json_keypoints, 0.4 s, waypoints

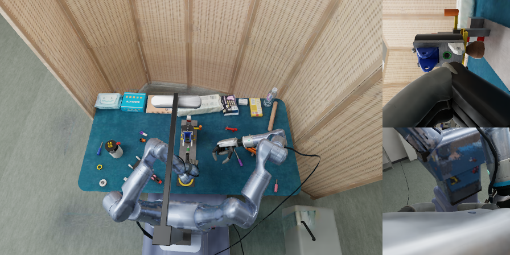R 272 -180 272, -87 35 -34, 43 88 -20, 31, tips -10 101 120, -23 124 146, -29 85 92, -45 83 82, -60 78 70. L 361 -6 141, 97 23 -5, -5 0 -100, 15, tips -3 95 110, 16 110 141, 19 65 66, 34 65 59, 50 71 53. Camera -83 -48 1322, 46 2 -89, 5 -100 0
{"right": {"points": [376.4, -221.4, 312.9, 260.7, -202.2, 276.8, 282.7, -157.1, 266.8], "thumb": [-9.8, 101.0, 119.9], "index": [-22.7, 123.6, 145.6], "middle": [-29.5, 84.8, 92.0], "ring": [-45.0, 82.8, 82.1], "little": [-60.0, 78.1, 70.3]}, "left": {"points": [244.1, -33.1, 146.2, 360.0, -6.0, 123.3, 361.6, -5.9, 158.1], "thumb": [-3.1, 95.3, 109.8], "index": [16.4, 109.5, 140.7], "middle": [18.7, 65.1, 66.1], "ring": [33.8, 65.4, 59.1], "little": [49.9, 71.2, 53.2]}}

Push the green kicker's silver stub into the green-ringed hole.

{"right": {"points": [376.4, -221.4, 312.9, 259.3, -205.1, 277.5, 284.0, -154.2, 266.2], "thumb": [-9.7, 101.3, 119.3], "index": [-22.7, 122.8, 145.4]}, "left": {"points": [267.1, -31.2, 138.7, 383.1, -1.3, 126.7, 383.4, -1.3, 146.7], "thumb": [-3.1, 95.3, 109.9], "index": [16.4, 109.4, 140.6], "little": [49.9, 71.3, 53.2]}}
